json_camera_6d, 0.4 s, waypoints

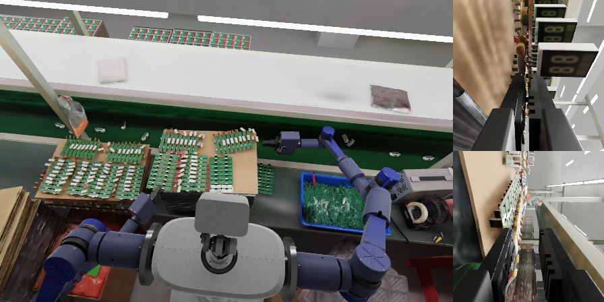R 189 -36 1269, -100 -1 1, -1 -52 -85, 16. L -296 166 1142, 48 -73 49, 4 -54 -84, 2. Camera 1367, 3 -52 -85
{"right": {"position": [0.189, -0.036, 1.269], "rotation": [-0.009, 0.854, -0.521, -0.005, -0.521, -0.854], "gripper": 0.016}, "left": {"position": [-0.296, 0.166, 1.142], "rotation": [-0.877, -0.425, 0.224, 0.044, -0.536, -0.843], "gripper": 0.002}}

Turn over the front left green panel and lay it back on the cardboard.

{"right": {"position": [0.189, -0.036, 1.269], "rotation": [-0.002, 0.855, -0.519, 0.006, -0.519, -0.855], "gripper": 0.016}, "left": {"position": [-0.294, 0.170, 1.149], "rotation": [-0.878, -0.424, 0.224, 0.044, -0.536, -0.843], "gripper": 0.000}}
